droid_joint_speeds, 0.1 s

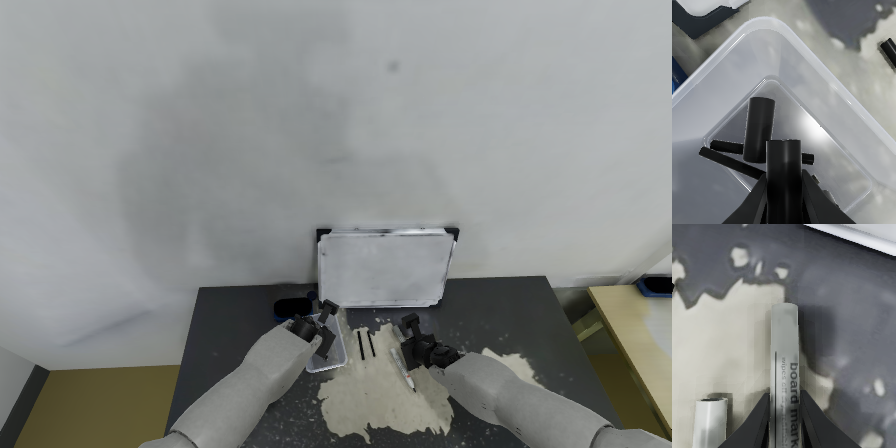R joints -23 -33 69 63 -55 -13 -9, 536 -158 20, 54 26 -80, 42 -91 -1, 18. L joints 15 21 -45 -67 30 45 -2, 533 96 53, 31 -18 -94, -49 -87 0, 19. Torso joints -30. Base. Camera 161 62 1001, 65 0 -76, 1 -100 2

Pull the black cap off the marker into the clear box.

[0.00, 0.00, 0.00, 0.00, 0.00, 0.00, 0.00, 1.00, 0.03, -0.03, -0.03, 0.06, -0.01, -0.07, 0.03, 0.83, 0.000, 0.000, 0.000, 0.00]
